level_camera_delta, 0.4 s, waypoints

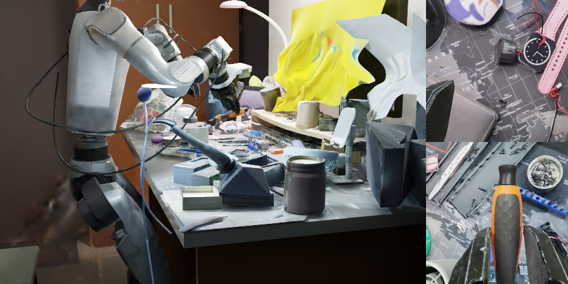R 53 164 1374, 34 81 49, 63 18 -75, 19. L -58 144 1655, 51 85 -12, -20 -2 -98, 74. Camera 273, 0 18 98, 100 1 0

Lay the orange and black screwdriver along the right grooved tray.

R526535568505571516481 L500500500500500500501
